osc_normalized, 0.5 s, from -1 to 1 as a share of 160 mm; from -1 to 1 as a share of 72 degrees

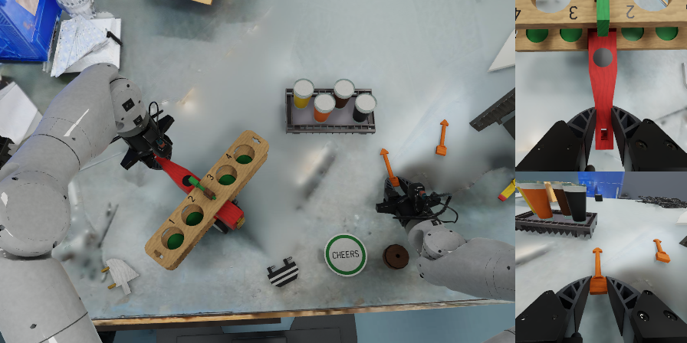R 435 -352 23, 83 7 -55, 9 -100 0, 23. L 489 209 105, -17 -19 -97, -76 65 0, 24. Camera 120 6 1026, 34 -2 -94, -5 -100 0

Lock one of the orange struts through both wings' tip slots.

[0.001, -0.003, 0.079, 0.000, 0.000, 0.000, 1.00, 0.000, 0.000, 0.000, 0.000, 0.000, 0.000, 1.00]
